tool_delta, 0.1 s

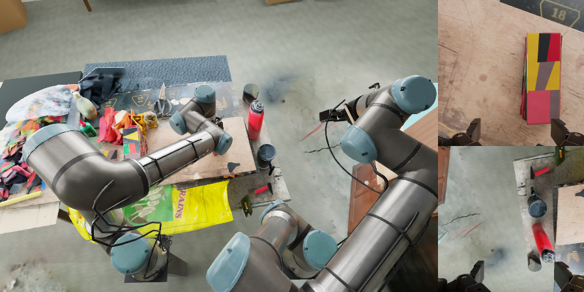R 382 622 461, -1 89 46, -100 -1 0, 88. L -52 919 564, -1 100 -1, 87 1 49, 87. Camera 1046, 0 86 50, 100 0 0

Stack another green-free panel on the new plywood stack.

R500500500500500500501 L486554543500500499501
